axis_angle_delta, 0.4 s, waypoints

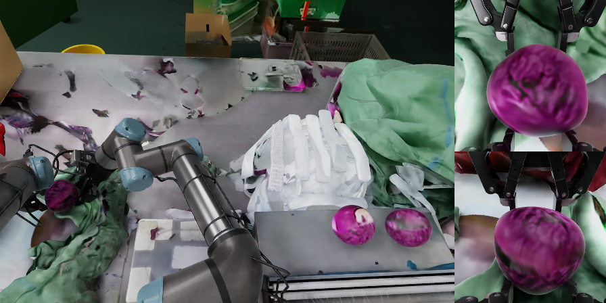R 611 466 42, -27 58 -77, 91 42 -1, 52. L 569 554 48, 12 -25 -96, -91 -42 0, 51. Camera 149 21 902, 64 1 -77, 11 -99 8

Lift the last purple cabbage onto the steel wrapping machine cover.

right position: -0.3 0.4 5.3; rotation: 0.84 0.01 0.55 0.4; gripper: 5.2
left position: 0.3 -0.5 5.4; rotation: -0.81 -0.53 -0.25 0.3; gripper: 5.2
